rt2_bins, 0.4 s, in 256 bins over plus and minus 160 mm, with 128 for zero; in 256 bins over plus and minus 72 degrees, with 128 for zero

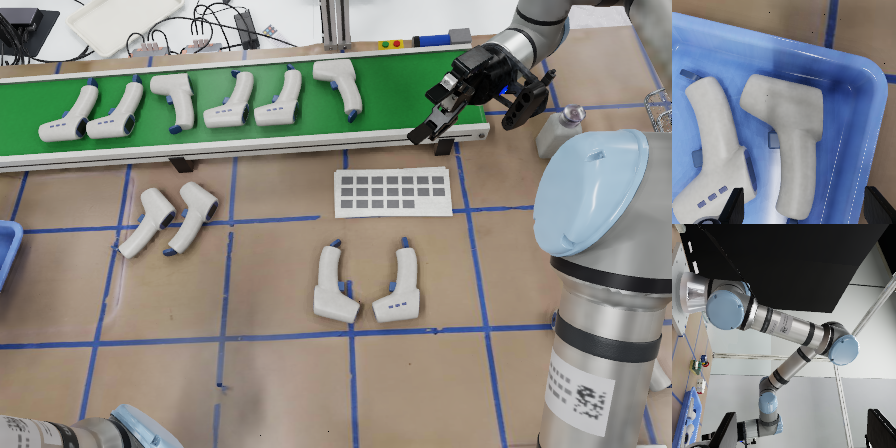R 546 -114 318, -65 75 14, 2 -16 99, 88. L 443 742 106, 16 2 -99, 12 -99 0, 81. Camera 178 -13 815, 40 4 -91, -3 -100 -5

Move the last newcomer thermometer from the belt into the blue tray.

0 128 128 128 128 128 128 0 128 128 136 128 128 128 0
